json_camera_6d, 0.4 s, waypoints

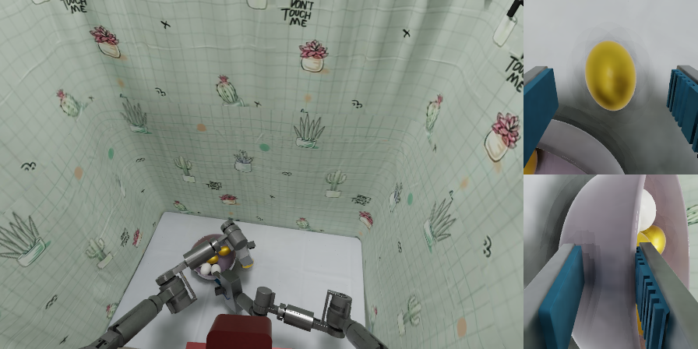R -191 440 1185, -62 -14 77, -14 -95 -28, 25. L -64 358 1217, 19 58 79, 38 70 -60, 57. Camera 1223, 1 -69 -72
{"right": {"position": [-0.191, 0.440, 1.185], "rotation": [-0.776, 0.281, -0.565, -0.136, -0.949, -0.285], "gripper": 0.025}, "left": {"position": [-0.064, 0.358, 1.217], "rotation": [0.906, -0.414, 0.089, 0.380, 0.702, -0.602], "gripper": 0.057}}

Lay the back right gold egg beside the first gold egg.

{"right": {"position": [-0.191, 0.440, 1.185], "rotation": [-0.776, 0.281, -0.565, -0.135, -0.949, -0.286], "gripper": 0.020}, "left": {"position": [-0.174, 0.301, 1.227], "rotation": [0.933, -0.353, -0.069, 0.260, 0.795, -0.548], "gripper": 0.056}}
